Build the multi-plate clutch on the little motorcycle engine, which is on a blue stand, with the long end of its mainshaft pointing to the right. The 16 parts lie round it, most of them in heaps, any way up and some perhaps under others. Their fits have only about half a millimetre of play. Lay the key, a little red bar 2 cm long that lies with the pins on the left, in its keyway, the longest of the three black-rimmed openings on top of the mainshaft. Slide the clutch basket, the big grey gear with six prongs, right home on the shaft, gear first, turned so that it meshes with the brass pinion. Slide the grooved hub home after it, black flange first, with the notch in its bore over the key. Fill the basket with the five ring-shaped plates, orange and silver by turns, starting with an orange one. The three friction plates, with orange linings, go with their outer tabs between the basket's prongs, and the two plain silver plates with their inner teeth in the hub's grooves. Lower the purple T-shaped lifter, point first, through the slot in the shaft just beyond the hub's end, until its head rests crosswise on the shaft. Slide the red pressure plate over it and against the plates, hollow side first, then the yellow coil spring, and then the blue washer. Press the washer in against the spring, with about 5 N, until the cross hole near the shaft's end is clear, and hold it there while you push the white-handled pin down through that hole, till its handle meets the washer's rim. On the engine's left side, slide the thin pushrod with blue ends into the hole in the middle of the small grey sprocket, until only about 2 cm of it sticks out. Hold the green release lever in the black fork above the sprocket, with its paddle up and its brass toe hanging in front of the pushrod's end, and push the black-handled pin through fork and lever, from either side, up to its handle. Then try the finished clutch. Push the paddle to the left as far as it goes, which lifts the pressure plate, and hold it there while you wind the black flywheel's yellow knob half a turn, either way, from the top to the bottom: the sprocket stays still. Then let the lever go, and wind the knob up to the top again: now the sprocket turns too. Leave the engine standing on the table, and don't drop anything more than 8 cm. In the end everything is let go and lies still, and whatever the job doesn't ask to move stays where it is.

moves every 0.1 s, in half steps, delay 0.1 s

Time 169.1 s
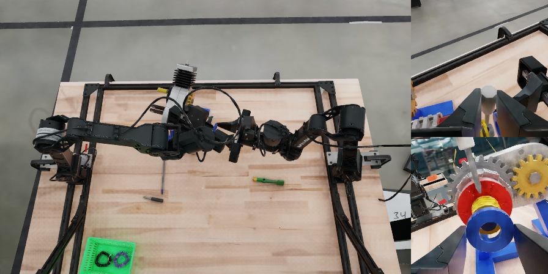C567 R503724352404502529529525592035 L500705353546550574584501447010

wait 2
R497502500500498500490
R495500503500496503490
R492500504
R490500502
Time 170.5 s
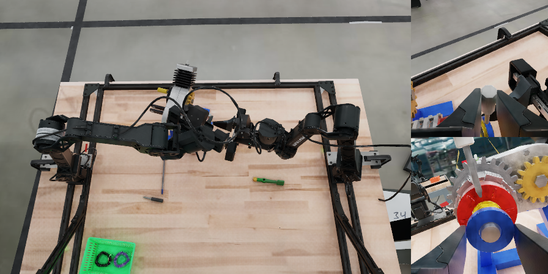C567 R499724353404501528527525593035 L500705353546550574584501447010

hold
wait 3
R497502500 L500506500
R493500502 L498508499
R493498502 L498510499
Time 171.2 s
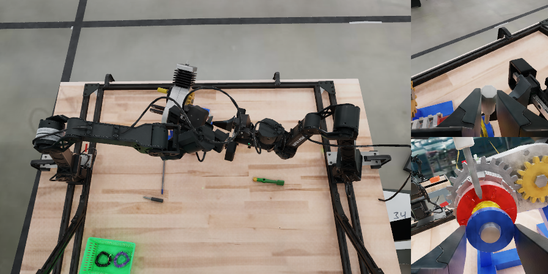C567 R499724353404501528527525593035 L500706353546550574584501447010

R493500502
R492500501
R492498501
R492500504
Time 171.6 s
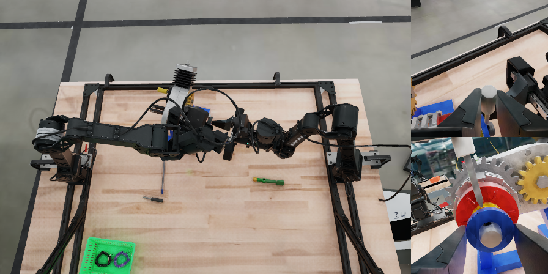C567 R498724353404501528527525593035 L500706353546550574584501446010

R493500502
hold
hold
hold
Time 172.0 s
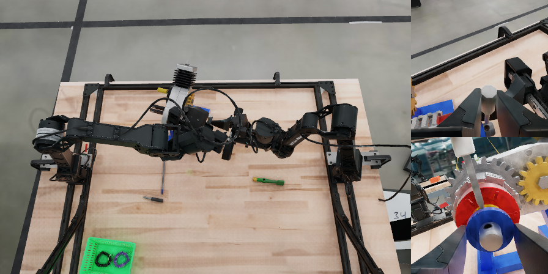C567 R497724353404501528527525593035 L500706353546550574584501446010

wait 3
L500504500
L500508500
L501508498
L501510498
L501510498502500501491
L500510500
